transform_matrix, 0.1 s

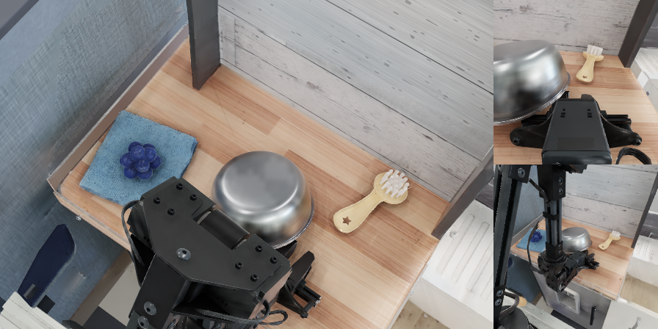R 286 -25 19, 93 -8 -35, -4 -99 13, 18. Camera 80 -107 779, 32 23 -92, 58 -81 0
matrix: 0.361 -0.037 0.932 0.286 0.107 -0.991 -0.081 -0.025 0.926 0.128 -0.354 0.019; gripper: 0.018

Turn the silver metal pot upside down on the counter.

matrix: 0.448 -0.047 0.893 0.271 0.039 -0.997 -0.072 -0.022 0.893 0.067 -0.445 0.021
